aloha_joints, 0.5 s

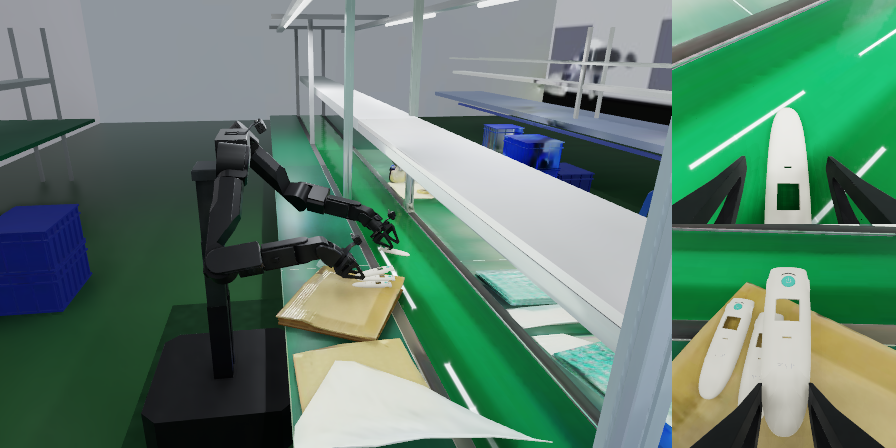R joints 8 38 -7 -103 -38 -1 46, 412 -410 109, 78 1 -62, 3 -100 1, 34. L joints 44 -4 -38 43 26 -15 -28, 636 10 35, 62 -49 -61, -61 -79 0, 63. Camera 139 -1820 810, 13 93 -34, 99 -13 0
[0.764, -0.064, -0.671, 0.759, 0.448, -0.265, -0.483, 0.63, 0.132, 0.668, -0.127, -1.798, -0.667, -0.018, 0.794, 0.34]

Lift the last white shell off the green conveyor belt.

[0.764, -0.064, -0.671, 0.759, 0.447, -0.265, -0.482, 0.64, 0.136, 0.618, -0.139, -1.778, -0.616, -0.096, 0.767, 0.28]
